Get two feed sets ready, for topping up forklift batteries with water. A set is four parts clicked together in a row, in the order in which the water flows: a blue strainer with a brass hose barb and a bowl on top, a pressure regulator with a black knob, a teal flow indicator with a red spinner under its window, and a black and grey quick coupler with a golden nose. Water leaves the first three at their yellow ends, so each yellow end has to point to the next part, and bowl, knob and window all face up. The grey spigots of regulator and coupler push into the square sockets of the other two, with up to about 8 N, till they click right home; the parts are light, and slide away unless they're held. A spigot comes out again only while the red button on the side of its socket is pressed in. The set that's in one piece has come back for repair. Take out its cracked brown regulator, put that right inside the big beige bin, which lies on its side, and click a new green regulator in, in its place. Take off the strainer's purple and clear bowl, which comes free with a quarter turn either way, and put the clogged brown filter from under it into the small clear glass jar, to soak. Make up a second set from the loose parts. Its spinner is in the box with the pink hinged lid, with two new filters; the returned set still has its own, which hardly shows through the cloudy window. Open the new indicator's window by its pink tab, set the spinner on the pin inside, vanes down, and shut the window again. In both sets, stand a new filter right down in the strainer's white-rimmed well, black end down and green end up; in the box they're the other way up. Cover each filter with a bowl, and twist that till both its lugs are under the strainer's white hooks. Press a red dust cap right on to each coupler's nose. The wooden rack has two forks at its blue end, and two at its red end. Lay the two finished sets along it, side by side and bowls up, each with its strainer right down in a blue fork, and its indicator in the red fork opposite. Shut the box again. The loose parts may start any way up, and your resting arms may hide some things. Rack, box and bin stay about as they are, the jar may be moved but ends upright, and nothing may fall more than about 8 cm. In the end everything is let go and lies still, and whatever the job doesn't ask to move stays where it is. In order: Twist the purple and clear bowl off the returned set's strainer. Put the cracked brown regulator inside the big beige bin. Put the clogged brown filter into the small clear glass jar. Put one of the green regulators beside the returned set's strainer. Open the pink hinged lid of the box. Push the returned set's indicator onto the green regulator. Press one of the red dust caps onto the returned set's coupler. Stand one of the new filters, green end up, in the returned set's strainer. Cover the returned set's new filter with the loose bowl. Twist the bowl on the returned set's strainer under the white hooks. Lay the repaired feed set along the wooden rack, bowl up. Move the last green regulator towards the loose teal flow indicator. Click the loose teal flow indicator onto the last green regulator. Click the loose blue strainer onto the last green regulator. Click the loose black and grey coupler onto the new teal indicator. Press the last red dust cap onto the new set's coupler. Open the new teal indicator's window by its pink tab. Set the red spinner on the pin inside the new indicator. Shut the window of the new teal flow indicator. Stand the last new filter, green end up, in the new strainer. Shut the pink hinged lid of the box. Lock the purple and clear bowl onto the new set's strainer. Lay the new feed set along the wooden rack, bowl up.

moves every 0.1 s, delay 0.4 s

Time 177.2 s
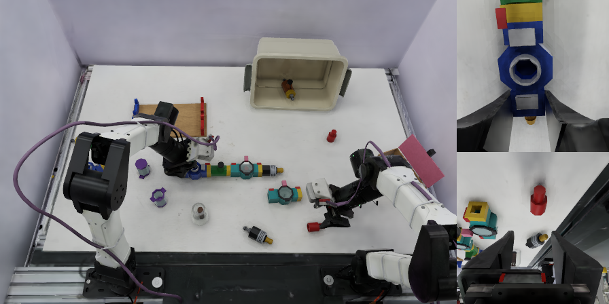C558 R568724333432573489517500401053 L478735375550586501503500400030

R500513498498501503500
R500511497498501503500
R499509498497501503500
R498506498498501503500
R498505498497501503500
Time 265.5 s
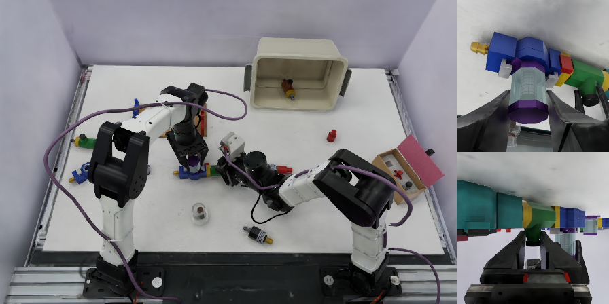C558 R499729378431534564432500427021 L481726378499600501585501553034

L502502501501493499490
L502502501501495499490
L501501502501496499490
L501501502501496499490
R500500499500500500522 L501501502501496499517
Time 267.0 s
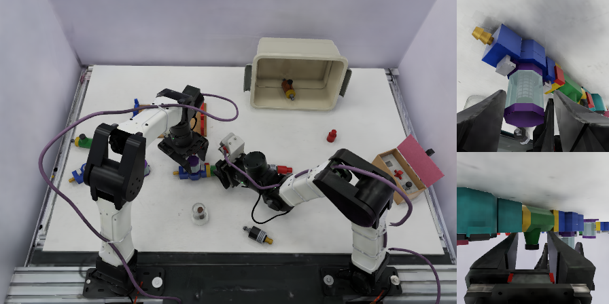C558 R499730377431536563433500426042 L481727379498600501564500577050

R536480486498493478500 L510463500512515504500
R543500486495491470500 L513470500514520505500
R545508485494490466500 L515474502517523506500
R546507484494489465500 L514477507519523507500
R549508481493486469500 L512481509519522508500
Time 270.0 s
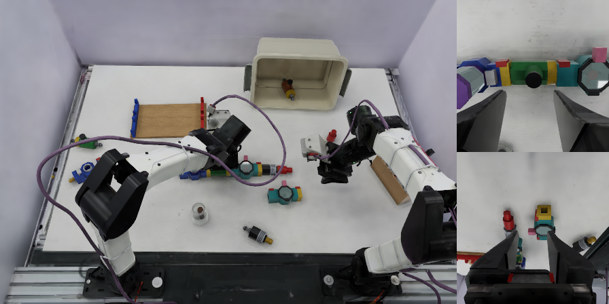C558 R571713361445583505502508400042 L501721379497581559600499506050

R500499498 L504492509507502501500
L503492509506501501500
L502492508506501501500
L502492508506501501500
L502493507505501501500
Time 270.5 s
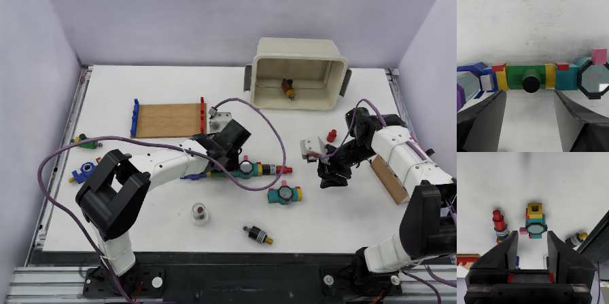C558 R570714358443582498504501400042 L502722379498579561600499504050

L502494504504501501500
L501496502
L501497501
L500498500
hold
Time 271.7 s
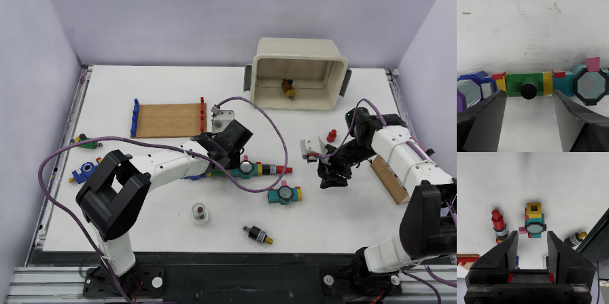C558 R570714358443582498504500400042 L503721381498575566600501502050

hold
L499507500
L499512499
L499515500499501500500
L500512501
L502511503
L503512503
L502515502
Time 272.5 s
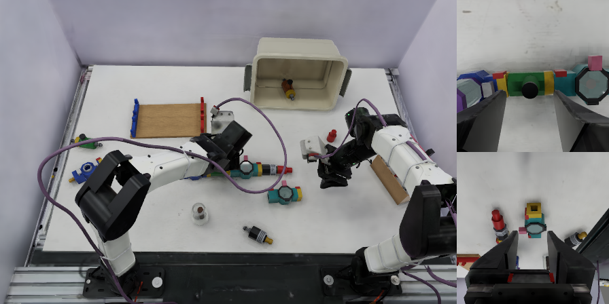C558 R570714357443582498504500400042 L502722381498575566600501502050

L501518501
L501519501
L501517501
L501515501
L500514501
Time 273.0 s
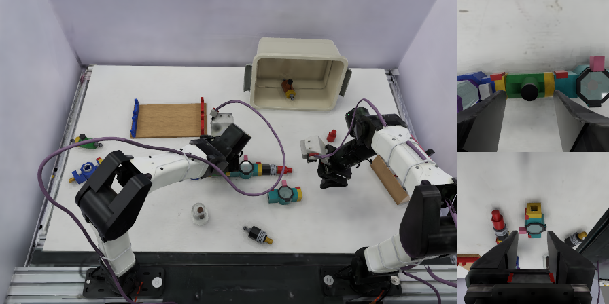C558 R570714357443582498504500400042 L502723381499574567600499502050

L500514500497501501500
L499514500497501502500
L500514500497501502500
L500513499497501501500
L501508499
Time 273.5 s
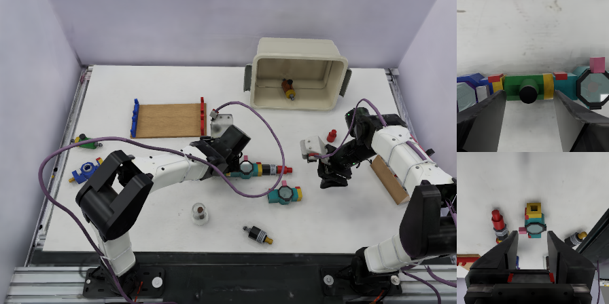C558 R570714357443582498504500400042 L503724381500574567600499502050

L501502500
hold
hold
hold
hold
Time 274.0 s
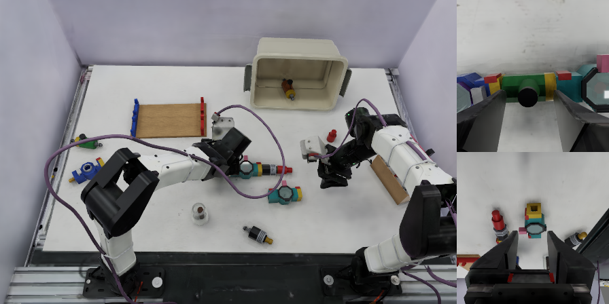C558 R570714357443582498504500400042 L503728381499576565600500501050

L500499501500499500460
L500499501500499500460
L500499501501499500463
L501499500500499500481
L501499500500500500481
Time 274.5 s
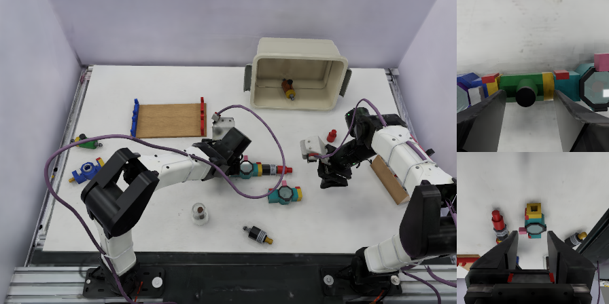C558 R570714358443582498504500400042 L503728381500576565600500501044

L500499500500499500481
L500486500
L501473500
L500461500
L501450502
L501442503503500498490
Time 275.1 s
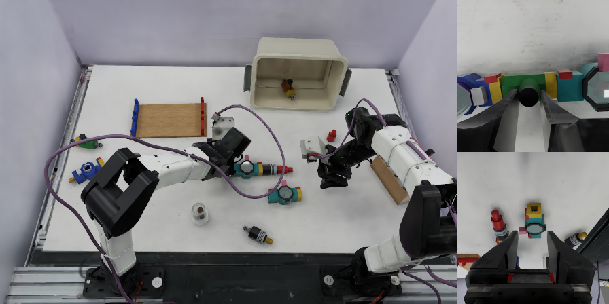C558 R570714358443582498504500400042 L503728381499576565600500501021

L501435503505500497490
L501443504506500496490
L502453505507500496490
L502464505507500496490
L502470505507500496490
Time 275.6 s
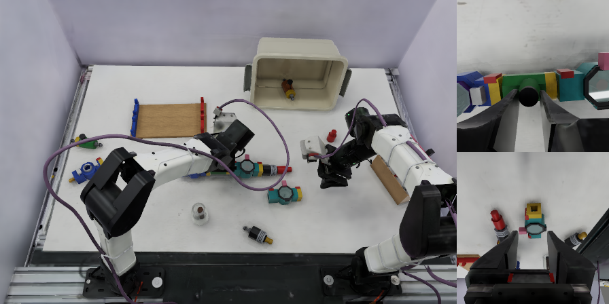C558 R570714358443582498504500400042 L503722380496579561600504501021

L504470507507500495490
L505469508508500494490
L505470509508500495490
L505475508507500495490
L503485507505500498490
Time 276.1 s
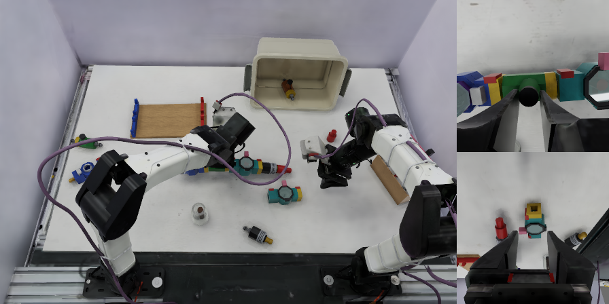C558 R570714358443582498504500400042 L502716379496580560600505501021

L501497504
L499504502
L499505502
L499505502
L500505502
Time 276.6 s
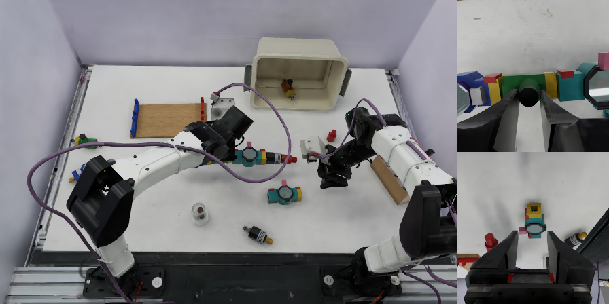C558 R570714358443582498504500400042 L503707380501576565600499500021

L500505502
L500505501
L500506501
L500506500
L500506499
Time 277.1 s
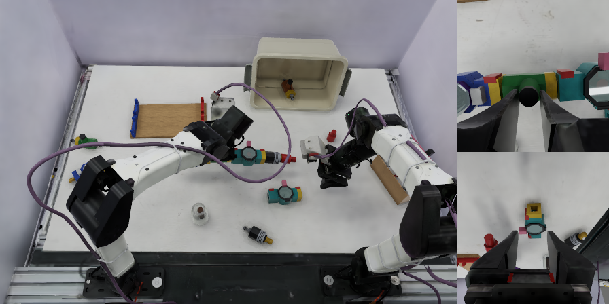C558 R570714358443582498504500400042 L503707381500575566600500501021

L499505499
L499503499
L499502499
L499502498
L499502498
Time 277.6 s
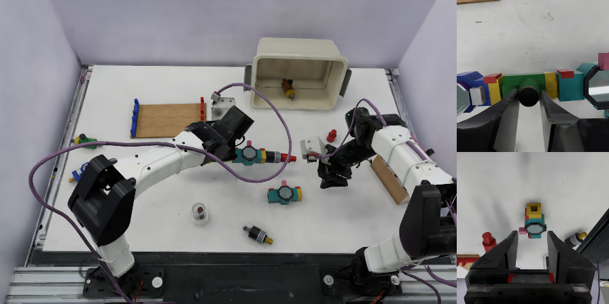C558 R570714358443582498504500400042 L503708381499575566600500501021

L499502499
L485496498
L471491498
L459484497
L466479498
L471474506502502496490
L474479511501503496490
L469486516499504497490
L475489513499503497490
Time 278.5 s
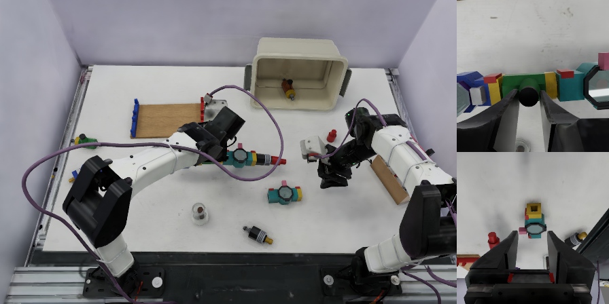C558 R570714358443582498504500400042 L493708382495576565600504504021

L478488517500505497490
L483486520501506496490
L481485528502506495490
L487484525502505495490
L488484532503505495490
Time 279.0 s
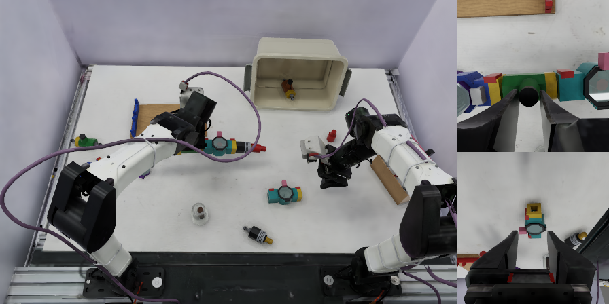C558 R570714358443582498504500400042 L480705388492576564600505506021

L493485537503506495490
L490487543503507494490
L493487535503506494490
L492487536504505495490
L494486538504506495490
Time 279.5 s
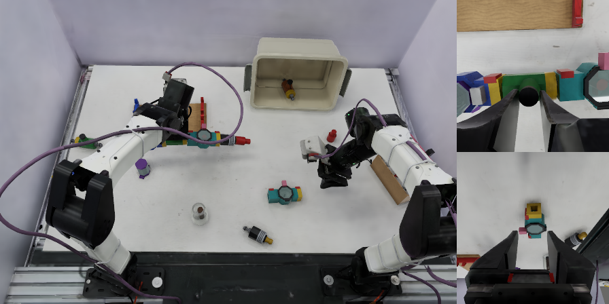C558 R570714358443582498504500400042 L470705394492577563600505506021

L493486545504506494490
L496487537504505494490
L494489537504505495490
L497489539504506495490
L497488548504506495490
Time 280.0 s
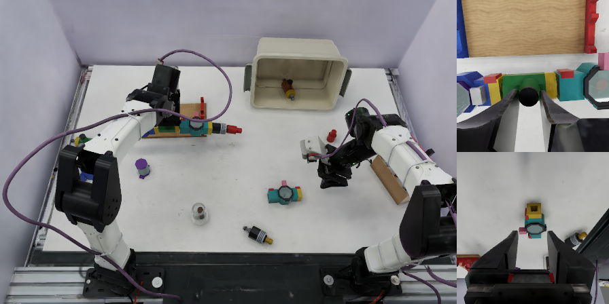C558 R570714358443582498504500400042 L463705408494578563600505504021

L499489537503505495490
L500491535502505495490
L503493531501505495490
L505492535502505495490
L505493533503505495490
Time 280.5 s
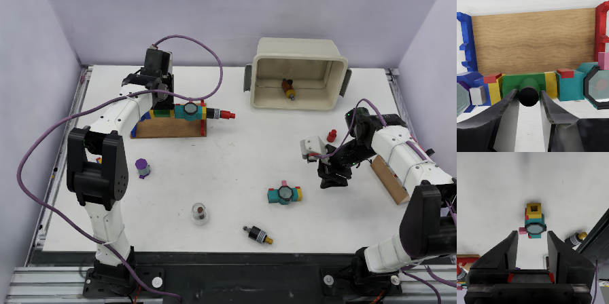C558 R570714358443582498504500400042 L458706422494577564600504504021

L504492521502504495490
L505494514501504495490
L506494510501504495490
L507495510502504495490
L507496510502504495490
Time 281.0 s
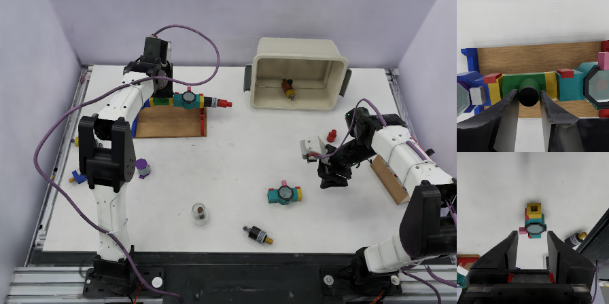C558 R570714358443582498504500400042 L456710435494576564600505503021

L506495510503504495490
L506493512504504495490
L506492513505503495490
L507493513505503495490
L507492512504504495490
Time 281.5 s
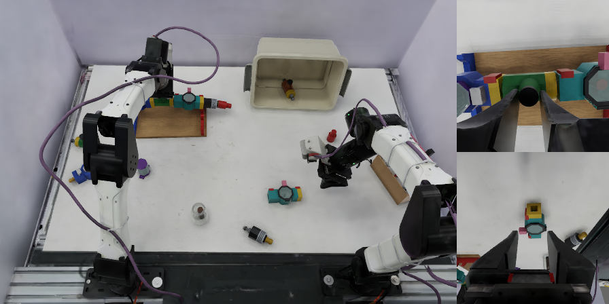C558 R570714358443582498504500400042 L456713436494578562600505503021

L507491510504504495490
L507491509503504495490
L507489508503504495490
L507489508503504495490
L506490507503503496490
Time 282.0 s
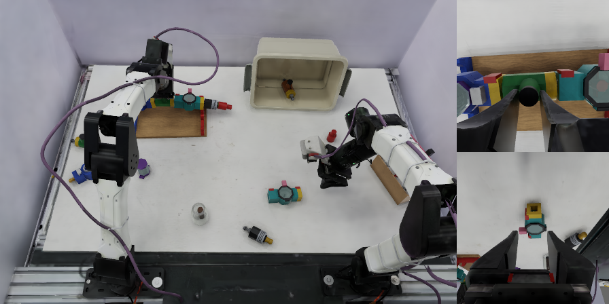C558 R570714358443582498504500400042 L456715437495577563600504503021

L504491505503502497490
L503493503502501498490
L502494502
L501494502
L500495502
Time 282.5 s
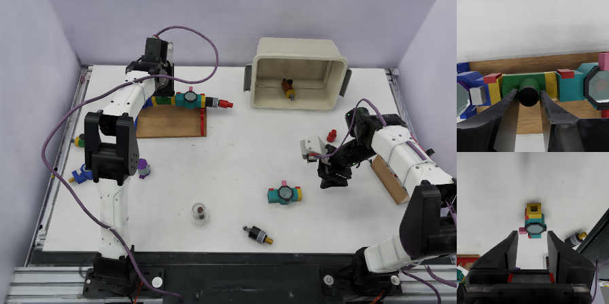C558 R570714358443582498504500400042 L457714438499577564600502500021

L499496501
L499497501
L499497501
L500497501
L500497501
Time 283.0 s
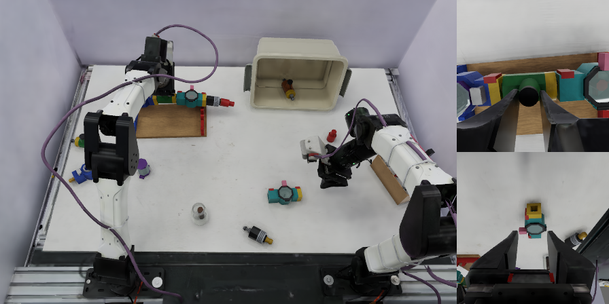C558 R570714358443582498504500400042 L457713439500576565600500500021

L500498501
L500498500
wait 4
L500505499
L500511499
L500516499
L500521497
L500524494497500500490
L500523495497499500490
L500521495
L500521495
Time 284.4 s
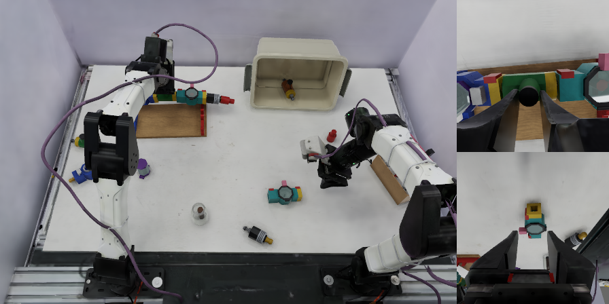C558 R570714358443582498504500400042 L457713440500574567600500500021

L500524495497500500490
L500526494496500500490
L500527493496500500490
L500527492495500500490
L499526491495500500490
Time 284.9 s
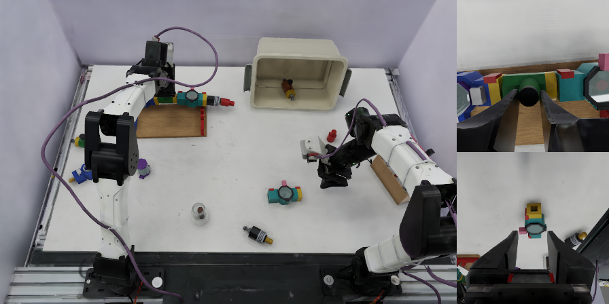C558 R570714358443582498504500400042 L457716441500574568600500500021

L499524491494499500490
L499523491494499500490
L499523491494499500490
L499523491494499500490
L499522491494500500490
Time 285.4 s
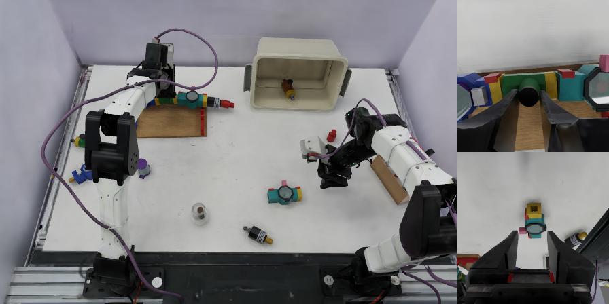C558 R570714358443582498504500400042 L457717441500573569600500500021

L499520492495500500490
L499517493495500500490
L499516493495499501490
L499515493495499501490
L499515493495499501490
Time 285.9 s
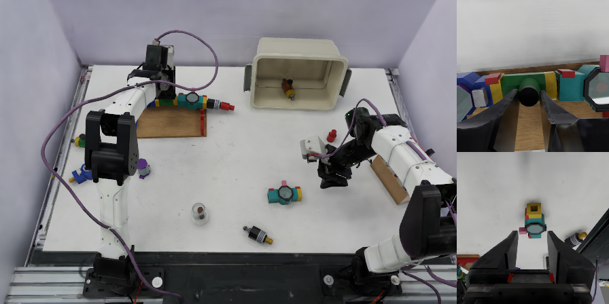C558 R570714358443582498504500400042 L458718441501573568600500500021

L499515493495500500490
L499514493495500500490
L499506494496500500490
L499498495496500500490
L499490496497499500490
L499482497
L499475497498500500490
L500467499
L500460501502501500490
L500454504504501500490
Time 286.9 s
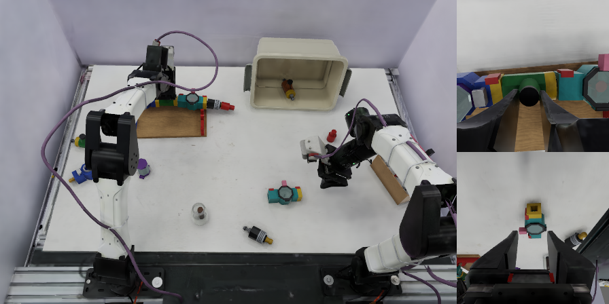C558 R570714358443582498504500400042 L458719441501574568600500500020

L500455505505501500490
L500456507507501500490
L501462507507501500490
L501469507507501500490
L501472507507501500490
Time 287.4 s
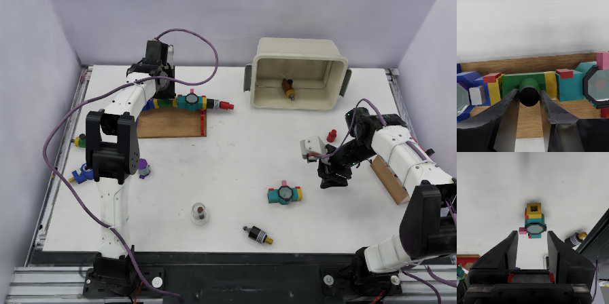C558 R570714358443582498504500400042 L457717438500578562600500501020

L501472507507502501490
L501475506506502501490
L501477505506502501490
L501480505506502500490
L501483504505502500490
L502481505506502500490
L501478506506502501490
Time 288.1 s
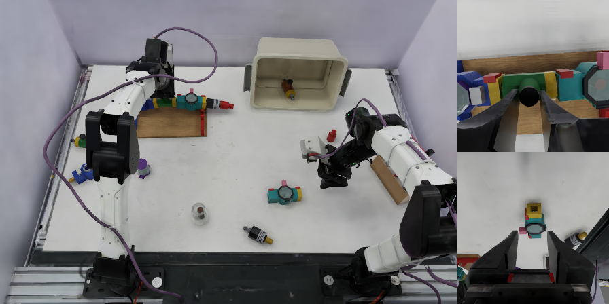C558 R570714358443582498504500400042 L457716438500579562600499501020

L501477505506502501490
L501476505505502501490
L501477505505502501490
L502476505505502501490
L502477505505502500490
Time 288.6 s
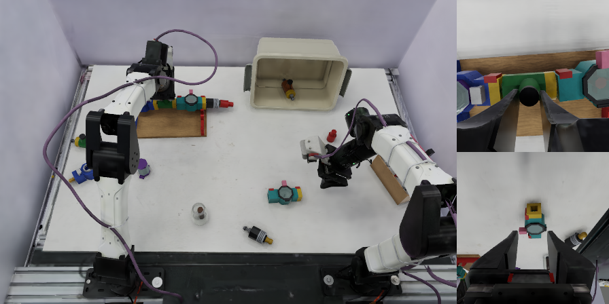C558 R570714358443582498504500400042 L457718438499579562600499502020

L502477505505502500490
L502478505505502500490
L501478505505501500490
L501480504505501500490
L501483503504500500490
L501485502504500500490
L501486502504500500490
L501489503503500499490
L501493503
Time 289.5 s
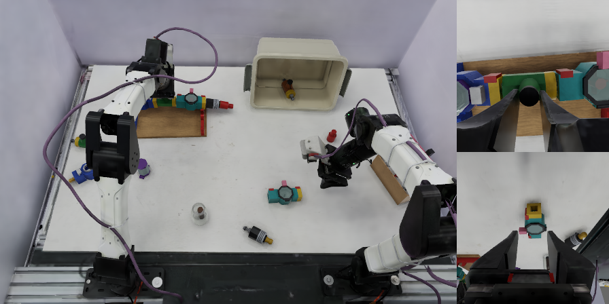C558 R570714358443582498504500400042 L457716439500578562600500500020

L501499503
L501503502
L501503502
L500503502
L500503502
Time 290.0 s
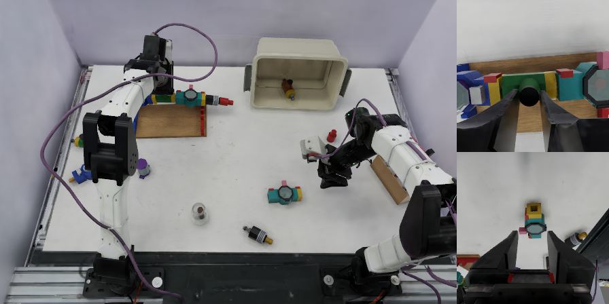C558 R570714358443582498504500400042 L457712439500576565600500500020

L500503502
L501503502
L501503502
L501503502
L501504501
L501504501
L500504501
L500504500
L500504500
L501507499
L501510498
L502513497
L501516495
L501518493
L499516491497499501490
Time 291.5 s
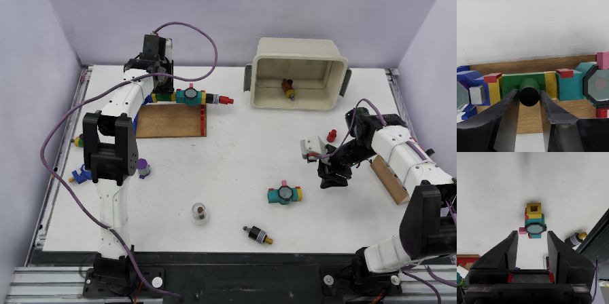C558 R570714358443582498504500400042 L457711440500575566600500500020

L499512492497499501490
L498510493
L498508494
L498508494
L498507494
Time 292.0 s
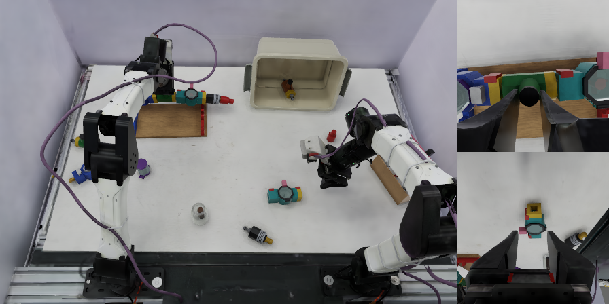C558 R570714358443582498504500400042 L457713440500575566600499500020

L499505495
L499501497
L500498498
L500497499
L500497499
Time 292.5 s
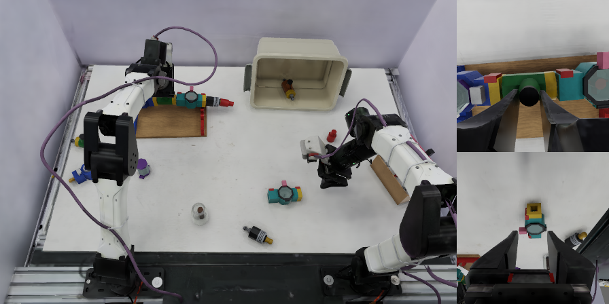C558 R570714358443582498504500400042 L457715439500576565600500501020

L500497499
L500497499
L500497499
L500498499
L500497499
L500498499
L500497499
L501498499
L500497499
L500498499
L500498499
L501498500
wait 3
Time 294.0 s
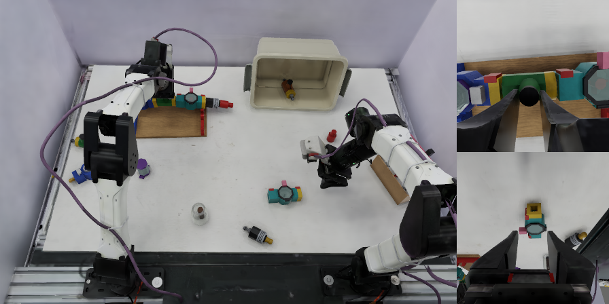C558 R570714358443582498504500400042 L457716438499576565600500501020

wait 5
L500504502
L501508502
L502512503
L502516503
L502516503
L501519503
L500520503
L500522503
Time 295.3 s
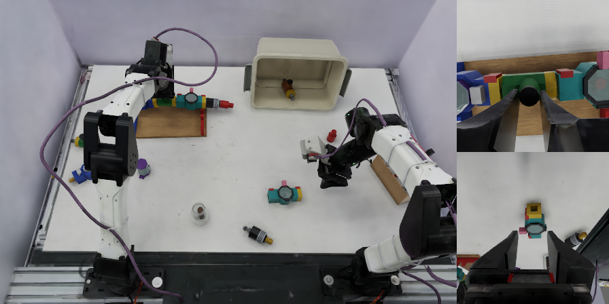C558 R570714358443582498504500400042 L457715438500576565600500501020

L500523502
L500523502
L500521501
L500519501
L500519501
